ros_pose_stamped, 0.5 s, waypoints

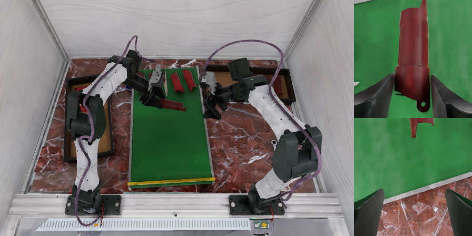R 330 -119 174, 17 73 -66, 97 -24 -1, 73. L 381 56 138, -20 -85 -49, -98 22 1, 41. Camera -182 6 952, 51 -1 -86, 0 -100 1
right_pose: {position: {x: 0.3300, y: -0.1194, z: 0.1743}, orientation: {x: -0.718, y: -0.559, z: -0.323, w: 0.259}}
right_gripper: {position: 0.0734}
left_pose: {position: {x: 0.3809, y: 0.0560, z: 0.1381}, orientation: {x: 0.541, y: -0.673, z: 0.312, w: 0.395}}
left_gripper: {position: 0.0407}

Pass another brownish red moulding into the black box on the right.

right_pose: {position: {x: 0.3339, y: -0.1010, z: 0.1550}, orientation: {x: -0.716, y: -0.560, z: -0.325, w: 0.260}}
right_gripper: {position: 0.0735}
left_pose: {position: {x: 0.3604, y: -0.0026, z: 0.1299}, orientation: {x: 0.528, y: -0.679, z: 0.311, w: 0.404}}
left_gripper: {position: 0.0159}
